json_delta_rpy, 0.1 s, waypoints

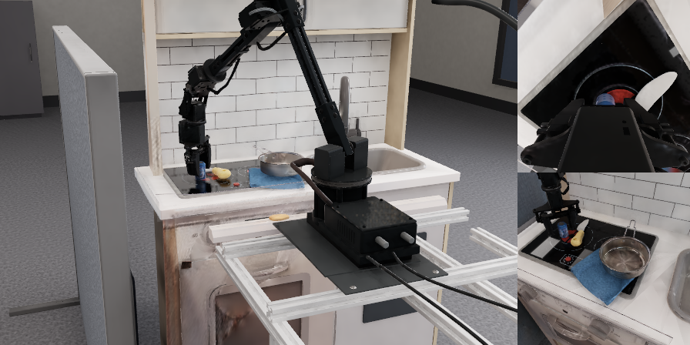R 335 151 94, -1 -1 -100, 77 -64 0, 39. Camera -810 433 454, 90 -32 -30, -34 -94 0

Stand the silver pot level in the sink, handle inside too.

{"arm": {"position": {"x": -2.2, "y": -9.0, "z": 39.6}, "rotation": {"roll": 0.4, "pitch": 0.4, "yaw": 0.3}, "grip": 0.89}}
